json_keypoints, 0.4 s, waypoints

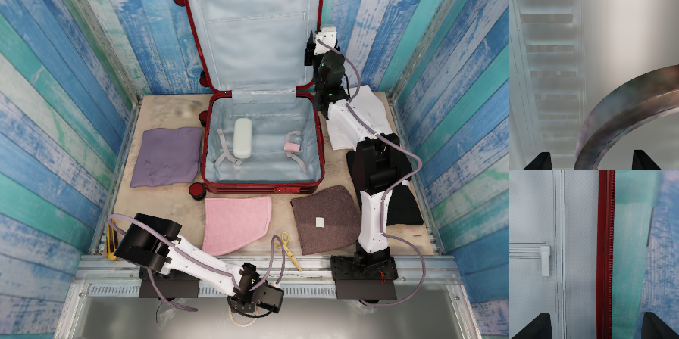R 634 -169 391, 98 1 22, -1 -100 8, 44. L -80 74 15, 0 7 -100, -100 0 0, 39. Camera -170 18 947, 50 2 -87, 0 -100 -2
{"right": {"points": [516.4, -170.1, 365.1, 633.8, -137.0, 388.4, 633.3, -201.0, 393.7]}, "left": {"points": [-79.9, 66.1, 135.2, -109.2, 74.2, 15.4, -50.0, 74.2, 15.5]}}

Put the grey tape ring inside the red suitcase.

{"right": {"points": [516.4, -170.1, 365.2, 633.8, -137.1, 388.5, 633.3, -200.9, 393.8]}, "left": {"points": [-78.9, 67.4, 134.1, -88.2, 76.5, 14.4, -68.2, 76.4, 14.5]}}
